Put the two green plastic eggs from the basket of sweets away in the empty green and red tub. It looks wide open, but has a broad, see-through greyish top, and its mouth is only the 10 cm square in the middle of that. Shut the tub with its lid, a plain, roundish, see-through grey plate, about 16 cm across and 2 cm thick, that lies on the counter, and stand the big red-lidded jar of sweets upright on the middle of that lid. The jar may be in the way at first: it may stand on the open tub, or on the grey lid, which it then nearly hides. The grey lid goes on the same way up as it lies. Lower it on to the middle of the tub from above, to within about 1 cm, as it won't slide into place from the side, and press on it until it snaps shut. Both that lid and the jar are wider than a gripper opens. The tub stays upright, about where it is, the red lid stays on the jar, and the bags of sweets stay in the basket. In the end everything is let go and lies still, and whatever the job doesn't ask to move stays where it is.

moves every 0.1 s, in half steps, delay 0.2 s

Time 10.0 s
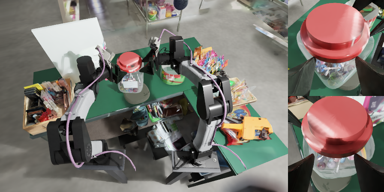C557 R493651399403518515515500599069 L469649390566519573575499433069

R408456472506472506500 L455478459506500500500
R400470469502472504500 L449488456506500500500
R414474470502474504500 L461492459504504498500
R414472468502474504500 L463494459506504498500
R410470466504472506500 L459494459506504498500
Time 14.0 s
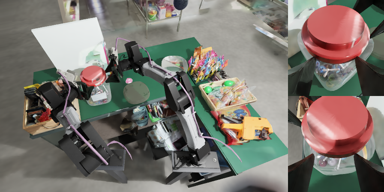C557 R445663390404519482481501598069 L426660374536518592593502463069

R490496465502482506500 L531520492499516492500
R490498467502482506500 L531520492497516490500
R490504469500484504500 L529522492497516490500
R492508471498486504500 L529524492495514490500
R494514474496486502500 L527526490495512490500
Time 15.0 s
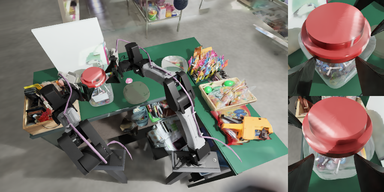C557 R445664390403518482481499598069 L426663374535518592593502464069

R497524480492490497500 L523526492493510487500
R497524482492490497500 L525526492493510487500
R497524482492490497500 L523524492493510487500
R497524482492490497500 L523524490493510487500
R497524482492492497500 L523526490493510487500
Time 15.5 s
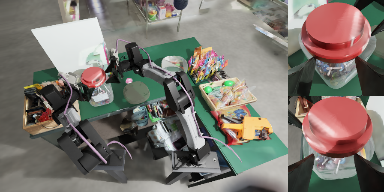C557 R445664390403518482481498598069 L426663374535517592593503464069

R497524482492492497500 L523526492493510487500
R512518503494498498519 L509518491495504490518
R528512526496506500519 L493512489496498494518
R543508549498514498511 L475508490498490498511
R557504576500522498500 L454502493500482502500
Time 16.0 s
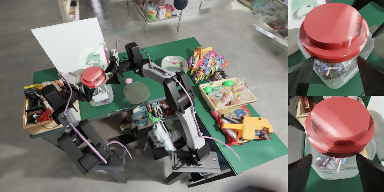C557 R445664389404518480479498598081 L427663374537517591593502462081

R574502587500524498500 L445500482500482500500
R593500599500524498500 L440498472500482496500
R602498597500522498500 L440498464502484496500
R600492591502518498500 L444496462502488496500
R599480579506522496500 L447498460498492498500
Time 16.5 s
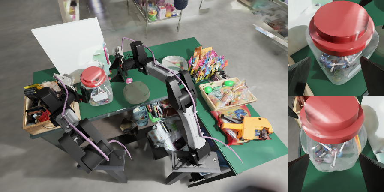C557 R452665395403517484484500599087 L421662372532515594595503468086

R599474571509524493500 L446496462
R605474553509532489500 L444478474496496506500
R609456544513536487500 L445468482492496505500
R616448532515542483500 L456460497487494509500
R618452528515546479500 L465458508483492511500
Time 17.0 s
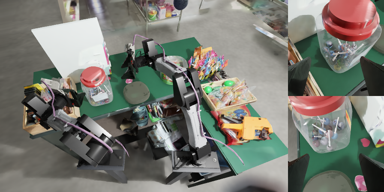C557 R467667402403522491492509599087 L414660365530518594595492471086

R622470530514546477500 L477464512475490508500
R624488535510546475500 L485472515469488508500
R628500539508546472500 L491480515465486508500
R628504539508546472500 L493484512463484508500
R628502537508542472500 L495486508461482507500
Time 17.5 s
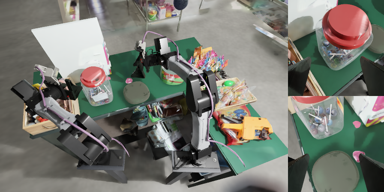C557 R483662400406533508511508599087 L415650366532530590595487471086

R630500535508540472500 L496488506461480507500
R632500533508538472500 L498488506461480507500
R632500529508538470500 L500488504459478507500
R631500523508536470500 L500488504459478509500
R631500521506536470500 L500488504461476513500
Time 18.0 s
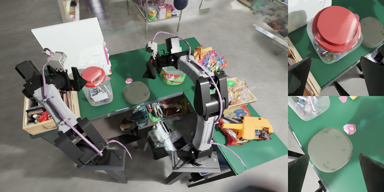C557 R500665401414546523530508595087 L422643369530549582595485475086

R633502517506534470500 L498488506461476515500
R633502513504532470500 L498488506461474517500
R634504509502530470500 L497486510464472522500
R632502505502530468500 L497484510466470524500
R632500503502528468500 L495484510472470524500
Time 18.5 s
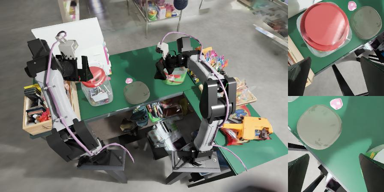C557 R518667400426558532545507589087 L431637371524568570597486480086

R632498499502528468500 L491486513476470526500
R635498497500526468500 L487490511480470525500
R635498495500526468500 L483492513482472523500
R633496495500524466500 L475498508487472519500
R633492495500524466500 L473502508489476515500
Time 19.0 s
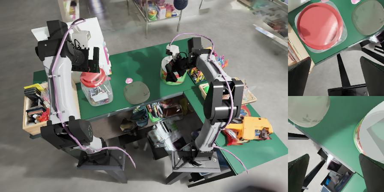C557 R535670398438570535556507583087 L439631374512578561599496486086

R633488495498524466500 L470506502491478511500
R635484497500522466500 L470506500491482509500
R635482497500520466500 L470508500493486508500
R635488493496520466500 L472508500493488508500
R635492493492518465500 L474510500493488508500
